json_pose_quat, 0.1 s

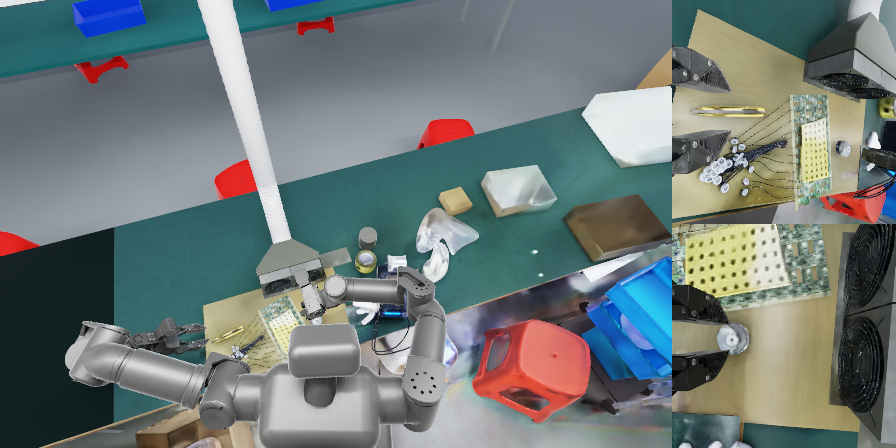R 330 56 91, 11 4 -99, 41 -91 1, 29. L 230 454 114, 34 -62 -71, -88 -48 0, 43. Camera -86 -45 1424, 52 2 -85, 3 -100 -1
{"right": {"position": [0.330, 0.056, 0.091], "rotation": [0.006, -0.976, -0.212, -0.056], "gripper": 0.029}, "left": {"position": [0.230, 0.454, 0.114], "rotation": [0.196, 0.795, -0.471, 0.329], "gripper": 0.043}}

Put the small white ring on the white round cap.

{"right": {"position": [0.319, 0.053, 0.124], "rotation": [0.025, -0.969, -0.214, -0.123], "gripper": 0.030}, "left": {"rotation": [0.195, 0.795, -0.471, 0.328]}}
